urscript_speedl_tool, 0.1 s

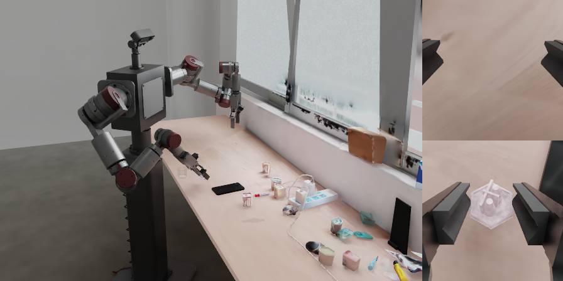R -38 812 1732, 50 74 45, 68 -1 -73, 38. L 142 724 2230, 0 100 2, -35 2 -94, 82. Camera 869, 0 34 94, 100 0 0

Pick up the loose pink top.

speedl(in_tool([0.019, -0.008, -0.004, 0.06, -0.04, -0.03]), a=5) # right
rq_move(184) # right
speedl(in_tool([0.000, 0.000, 0.000, 0.00, 0.00, 0.00]), a=5) # left
rq_move(3) # left
